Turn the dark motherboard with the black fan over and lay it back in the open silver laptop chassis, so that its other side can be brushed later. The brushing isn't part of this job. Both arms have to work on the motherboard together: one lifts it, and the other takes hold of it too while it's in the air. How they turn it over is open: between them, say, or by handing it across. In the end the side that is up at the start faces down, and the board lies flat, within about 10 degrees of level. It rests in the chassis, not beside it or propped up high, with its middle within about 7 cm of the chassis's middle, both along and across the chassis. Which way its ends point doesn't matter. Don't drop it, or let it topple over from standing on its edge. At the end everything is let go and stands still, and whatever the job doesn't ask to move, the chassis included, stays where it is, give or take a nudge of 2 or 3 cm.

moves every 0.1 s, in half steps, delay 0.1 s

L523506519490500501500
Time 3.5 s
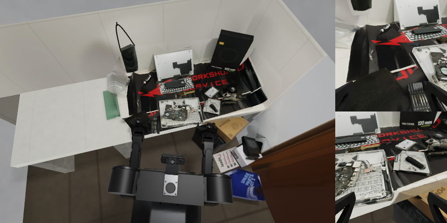C564 R577795370508536593600501491099e575793248 L464793379509534594600499491099e443793261

L551512540480502502500
R496500498 L582502568477504502487
L599506577472504502487
L606516582469504502485
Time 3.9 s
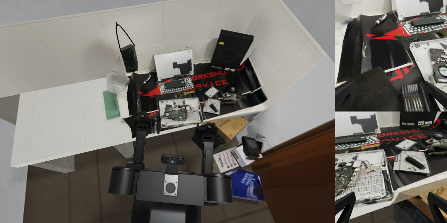C564 R577795370508536593600501491099e575793248 L472795387508548587600500491089e449793272

L607524583465506503492e554476635
L610530584463506504492e548462638
L606530582464506506500
L601536570466506504500
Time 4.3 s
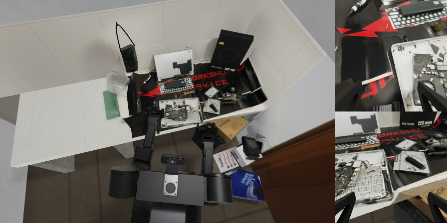C564 R577795370508536593600501491099e575793248 L491799403508568573599499489075e459788297

L592540562469506504500
L569540548472504505500e532442593
L557534538476502506500e519442583
L541524527483504508500
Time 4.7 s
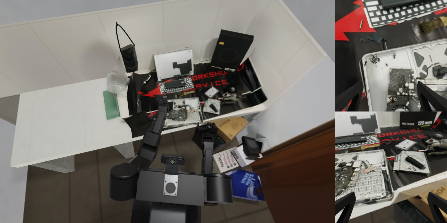C564 R577795370508536593600501491099e575793248 L505804414510580560599497488075e469779315

L530520521486504505500
L524512508492502500500
L517506501
L513502499
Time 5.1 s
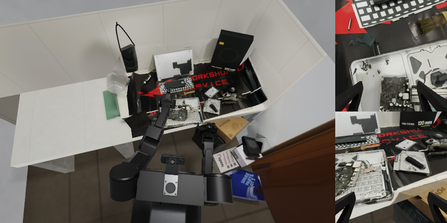C564 R577795370508536593600501491099e575793248 L510808418507585552599500487075e471772324

L510500499
L510500499
L510498499
L508498500
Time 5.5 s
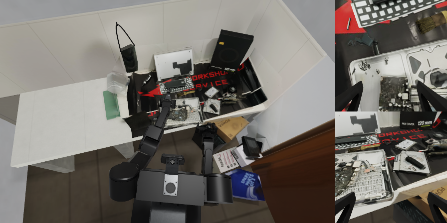C564 R577795370508536593600501491099e575793248 L511808418507585552599500486075e471772324

L506498500
L503496503
L500496503
L501496501
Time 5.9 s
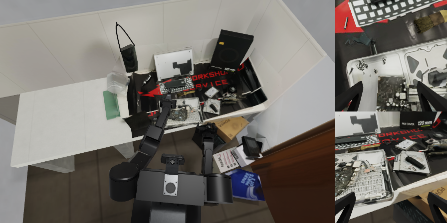C564 R577795370508536593600501491099e575793248 L512808418508585551599499486075e472772324

hold
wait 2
L503516506
L504530510
L504536507
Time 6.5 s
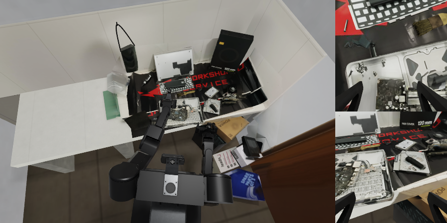C564 R577795370508536593600501491099e575793248 L512809419508585553599499486075e472772325

L503532506
L503520503e488486517
L499516499e485490514
L490512501504506510500
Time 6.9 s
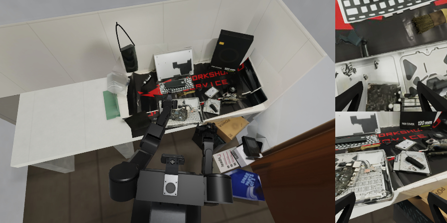C564 R577795370508536593600501491099e575793248 L516814419511585551599496487075e473769327

L476520500
L476524500
L482526495
L483528494
